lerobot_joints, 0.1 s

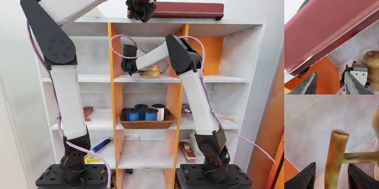R joints 43 114 95 28 56 28, 493 45 691, 97 -24 8, -15 -80 -58, 39. L joints -60 88 126 -45 -60 31, 290 15 890, 100 1 -6, -3 -80 -60, 33. Camera -299 13 676, 97 -1 -24, -1 -100 1
{"right_j1.pos": 42.9, "right_j2.pos": 113.8, "right_j3.pos": 94.7, "right_j4.pos": 27.6, "right_j5.pos": 56.2, "right_j6.pos": 28.4, "right_grip.pos": 44, "left_j1.pos": -59.7, "left_j2.pos": 87.9, "left_j3.pos": 126.2, "left_j4.pos": -45.0, "left_j5.pos": -59.9, "left_j6.pos": 31.4, "left_grip.pos": 37}

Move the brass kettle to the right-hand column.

{"right_j1.pos": 42.8, "right_j2.pos": 113.7, "right_j3.pos": 94.5, "right_j4.pos": 28.0, "right_j5.pos": 55.3, "right_j6.pos": 28.3, "right_grip.pos": 38, "left_j1.pos": -59.7, "left_j2.pos": 87.9, "left_j3.pos": 126.2, "left_j4.pos": -45.0, "left_j5.pos": -59.9, "left_j6.pos": 31.4, "left_grip.pos": 37}
